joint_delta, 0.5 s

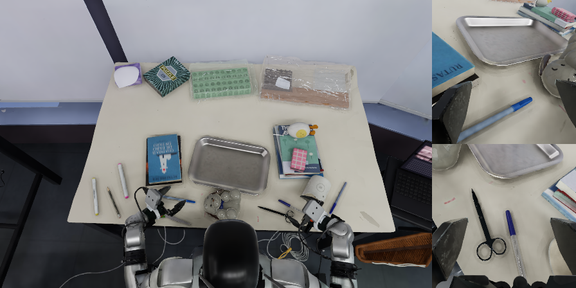R joints 18 -49 -26 -17 26 15 62, 223 -228 84, 59 62 -52, 77 -63 11, 81. L joints 6 41 21 -11 -37 28 -56, 264 192 73, 67 -69 -28, -64 -72 25, 81. Camera -29 23 1052, 45 3 -89, 2 -100 -2

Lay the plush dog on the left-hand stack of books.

R499441513481364393497500 L456550409514587398398500
